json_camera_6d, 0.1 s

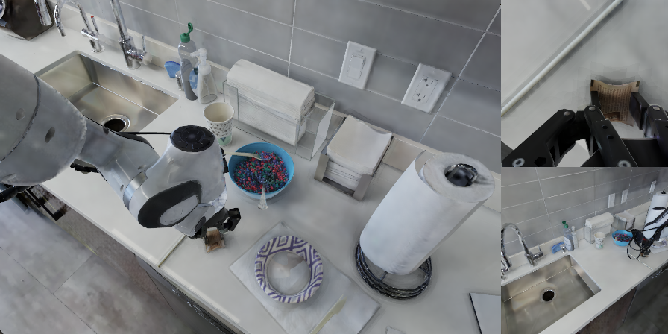R -89 168 774, 0 63 78, 97 -19 15, 35. Camera 724, 0 -62 -78
{"arm": {"position": [-0.089, 0.168, 0.774], "rotation": [-0.240, -0.756, 0.609, 0.971, -0.188, 0.150], "gripper": 0.035}}

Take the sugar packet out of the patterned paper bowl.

{"arm": {"position": [-0.089, 0.168, 0.774], "rotation": [-0.238, -0.757, 0.609, 0.971, -0.186, 0.149], "gripper": 0.007}}
